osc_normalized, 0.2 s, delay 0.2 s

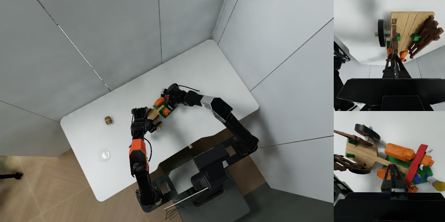R 442 -7 79, 28 53 -80, 60 -75 -28, 0. L 372 115 128, 13 -41 -90, 95 30 0, 6. Camera 119 148 1462, 20 -10 -98, -46 -89 0

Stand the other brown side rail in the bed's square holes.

[0.000, 0.000, 0.000, 0.000, 0.000, 0.000, 1.00, 0.003, 0.004, -0.027, 0.003, -0.004, -0.014, 1.00]
